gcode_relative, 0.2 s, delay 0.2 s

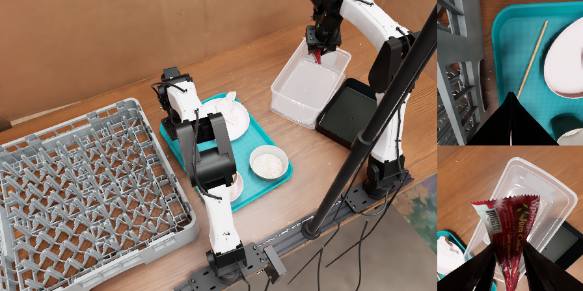R 444 -319 184, 20 -10 -97, -50 -87 -1, 34. L 400 190 95, 10 1 -99, 2 -100 0, 0. Camera -155 363 941, 47 -25 -84, -47 -88 0

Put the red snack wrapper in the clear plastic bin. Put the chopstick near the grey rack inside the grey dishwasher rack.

T1 G91 G1 X0.1 Y0.9 Z-28.1 A-0.1 B0.2 C-1.6 S0.0
